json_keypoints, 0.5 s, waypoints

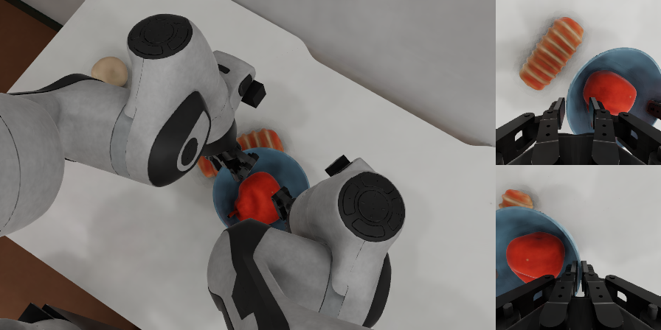R 369 32 125, 5 21 -98, -26 -94 -22, 5. L 394 168 141, 1 -22 -98, -2 -98 22, 30. Camera 162 -17 1010, 27 17 -95, 54 -84 0
{"right": {"points": [363.6, 6.8, 242.3, 372.5, 43.9, 127.8, 366.1, 20.5, 122.4]}, "left": {"points": [393.1, 193.9, 258.5, 393.8, 143.4, 146.8, 394.6, 192.5, 135.9]}}

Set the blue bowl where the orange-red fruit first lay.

{"right": {"points": [366.2, 6.4, 249.4, 375.6, 41.7, 134.6, 370.4, 22.8, 130.1]}, "left": {"points": [392.1, 212.4, 294.2, 391.0, 162.2, 182.3, 391.1, 211.2, 171.6]}}
